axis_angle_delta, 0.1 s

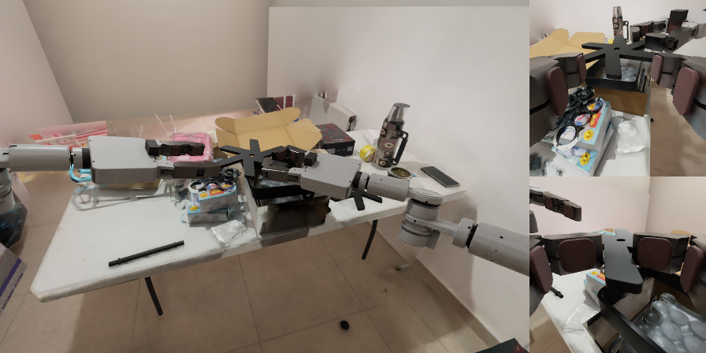R 746 -6 977, 50 86 -7, 86 -51 -2, 4. L 691 155 1001, 54 -79 -29, -84 -53 -11, 101. Base. Camera 55 -1 1364, 83 -1 -55, 0 -100 2

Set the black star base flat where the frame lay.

right position: 0.0 0.0 0.0; gripper: 0.0
left position: 1.4 0.7 -0.5; rotation: -0.42 0.61 0.67 4.6; gripper: 10.1
base: 0.0 0.0 0.0
